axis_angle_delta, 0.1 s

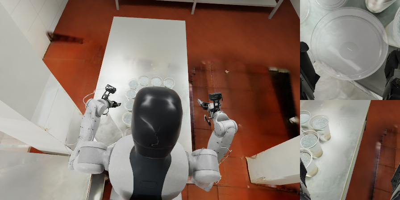R 454 -345 303, 93 26 -26, 26 -96 -3, 120. L 475 279 138, 61 -25 -75, -40 -92 -2, 94. Camera -157 5 1304, 49 1 -87, 6 -100 2

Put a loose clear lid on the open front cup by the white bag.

left position: -3.6 -2.5 2.3; rotation: -0.21 -0.51 -0.84 4.1; gripper: 8.7
